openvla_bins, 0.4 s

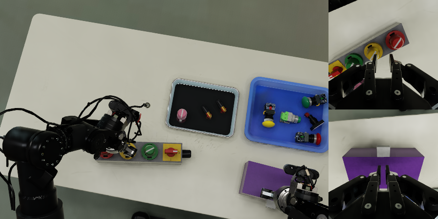R 342 262 1241, 3 12 99, -97 -25 6, 12. L -144 111 1239, -4 23 97, -87 -49 8, 29. Camera 1374, 0 -25 -97

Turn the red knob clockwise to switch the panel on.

128 128 128 128 128 128 34 149 129 128 131 118 32 81
